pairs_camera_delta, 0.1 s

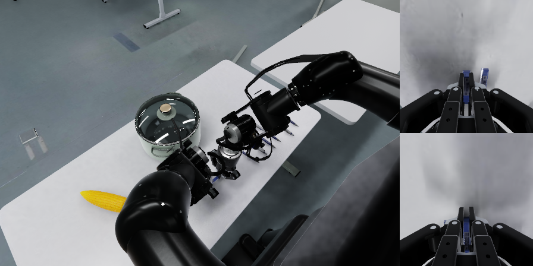R 75 152 755, -11 63 77, 63 64 -43, 10. L 20 189 726, 16 45 88, -65 -62 43, 10. Camera 725, 0 -56 -83

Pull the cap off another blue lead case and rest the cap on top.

R: position x=+5 y=-3 z=+2 grip=-10 | L: position x=+0 y=+0 z=+0 rotation rx=+0.1 ry=+0.0 rz=+0.0 grip=-10
